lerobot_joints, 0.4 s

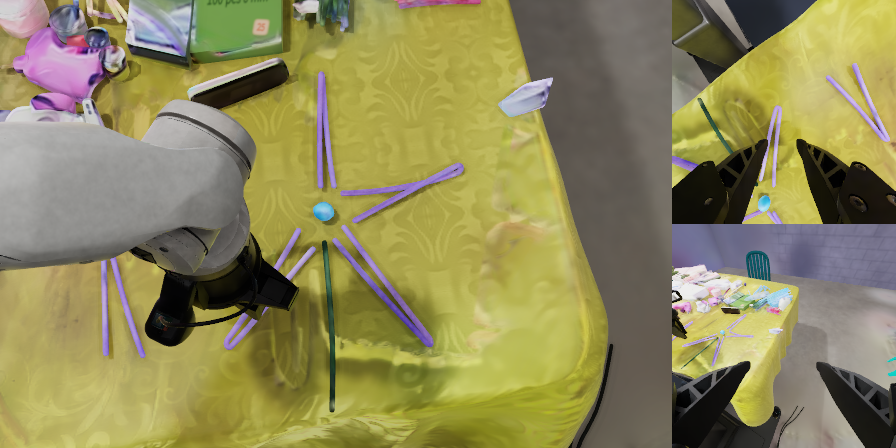R joints -132 -62 167 -129 18 50 78, 253 -413 270, 75 30 -60, 37 -93 0, 82. L joints -15 -60 41 -110 31 -37 -43, 331 84 58, 0 0 -100, 53 85 0, 36. Camera 104 12 792, 36 -4 -93, -12 -99 0
{"right_j1.pos": -131.8, "right_j2.pos": -61.5, "right_j3.pos": 167.0, "right_j4.pos": -128.8, "right_j5.pos": 18.4, "right_j6.pos": 50.3, "right_j7.pos": 77.6, "right_grip.pos": 100, "left_j1.pos": -15.3, "left_j2.pos": -59.9, "left_j3.pos": 41.0, "left_j4.pos": -109.9, "left_j5.pos": 30.8, "left_j6.pos": -37.2, "left_j7.pos": -43.4, "left_grip.pos": 43}

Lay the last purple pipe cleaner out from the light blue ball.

{"right_j1.pos": -131.8, "right_j2.pos": -61.5, "right_j3.pos": 167.0, "right_j4.pos": -128.8, "right_j5.pos": 18.4, "right_j6.pos": 50.3, "right_j7.pos": 77.6, "right_grip.pos": 100, "left_j1.pos": -19.3, "left_j2.pos": -54.7, "left_j3.pos": 42.4, "left_j4.pos": -111.6, "left_j5.pos": 23.9, "left_j6.pos": -35.0, "left_j7.pos": -46.8, "left_grip.pos": 44}
